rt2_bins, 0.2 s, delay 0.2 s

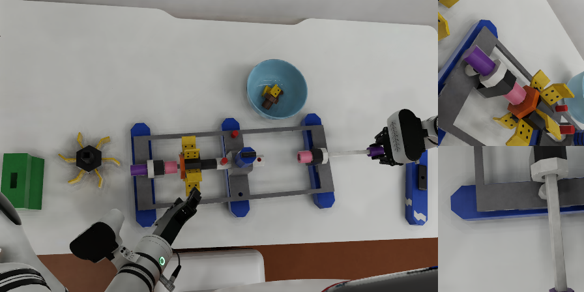R 330 -331 80, 0 8 -100, 100 6 1, 22. L 220 132 153, 61 -43 -67, 36 -60 71, 39. Camera 153 197 892, 23 -17 -96, -5 -98 17

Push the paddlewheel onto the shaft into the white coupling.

0 128 128 128 128 128 128 255 126 146 125 155 119 130 80
